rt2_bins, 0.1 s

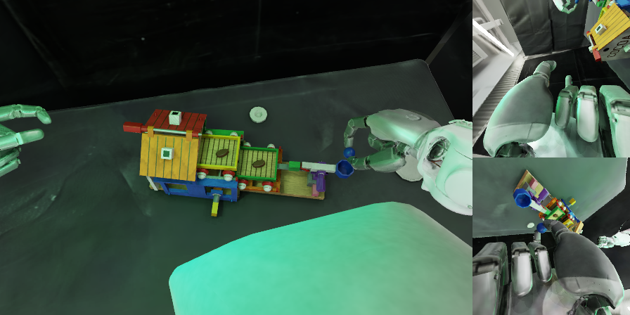R 406 -201 191, 9 37 -92, -97 23 0, 18, tips -44 -81 196, -43 -108 197, -25 -78 97, -5 -81 92, 14 -86 82. L 479 313 312, -2 -99 -13, 83 6 -56, 39, tips -49 71 197, -48 119 197, -27 76 99, -5 78 94, 13 84 84. Camera 159 60 799, 41 -7 -91, -17 -98 0

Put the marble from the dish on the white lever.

0 128 127 125 128 128 128 251 128 128 128 128 128 128 128 128 128 128 128 128 128 128 128 128 128 128 128 128 128 147 128 128 128 128 128 128 128 128 128 128 128 128 128 128 128
